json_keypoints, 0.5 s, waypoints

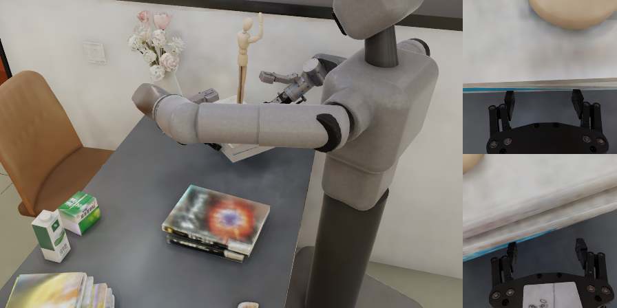R 415 -122 80, 47 64 -61, 80 -60 -1, 70. L 452 78 89, -23 -64 -74, -94 34 0, 70. Camera -317 921 892, 50 -62 -60, -78 -63 0
{"right": {"points": [358.7, -197.9, 153.9, 378.9, -94.8, 80.7, 451.0, -148.3, 80.2]}, "left": {"points": [479.9, 154.3, 177.4, 410.1, 93.3, 88.9, 494.6, 62.8, 88.9]}}

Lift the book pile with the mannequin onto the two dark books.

{"right": {"points": [354.5, -163.9, 171.9, 366.8, -54.8, 105.8, 443.8, -100.9, 105.1]}, "left": {"points": [446.7, 159.1, 188.1, 377.9, 92.3, 103.3, 462.9, 63.4, 104.6]}}
